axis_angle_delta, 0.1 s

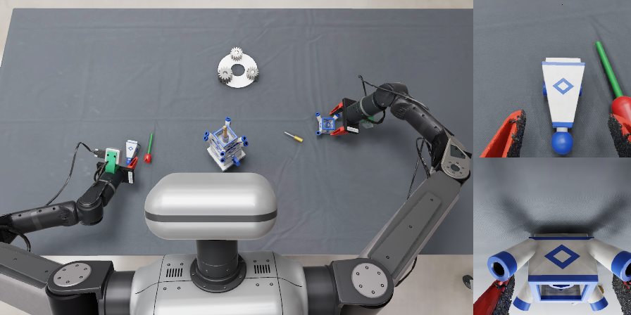R 495 -358 46, 2 42 -91, -100 6 0, 66. L 387 301 46, 78 -19 -60, -23 -97 1, 54. Camera 30 -19 1142, 31 -2 -95, -3 -100 1

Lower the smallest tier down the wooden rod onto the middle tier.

right position: 0.1 0.6 -1.0; rotation: -0.63 -0.11 -0.77 0.1; gripper: 6.7
left position: 0.0 0.0 0.0; gripper: 5.3
